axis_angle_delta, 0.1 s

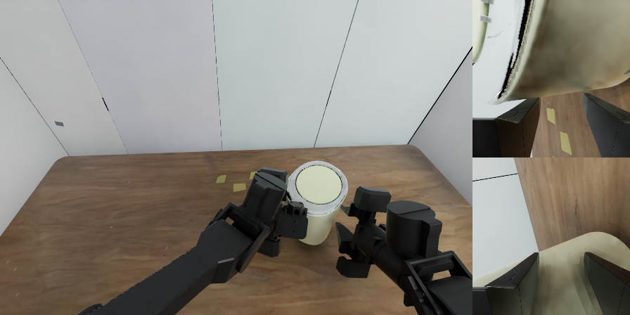R 326 -215 109, 86 7 -51, -52 19 -84, 39. L 374 -80 110, 67 -51 -53, -56 12 -82, 38. Camera 58 43 574, 72 -5 -69, -7 -100 -1

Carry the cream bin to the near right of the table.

right position: -2.5 -4.2 0.0; rotation: 0.08 -0.01 -1.00 11.0; gripper: 4.0
left position: -0.7 -6.4 0.5; rotation: 0.01 -0.01 -1.00 13.1; gripper: 3.8
